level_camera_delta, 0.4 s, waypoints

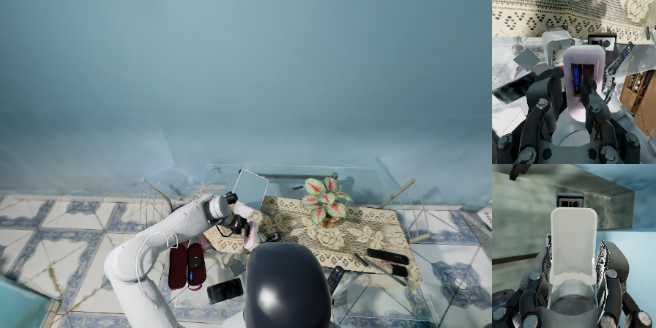R 3 1014 499, -56 -61 56, -75 67 -1, 58. L -40 974 519, 42 89 18, 91 -42 -1, 19. Camera 1281, -2 74 68, 100 3 0

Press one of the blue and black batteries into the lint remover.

R499501499500499499459 L496511494506494500499
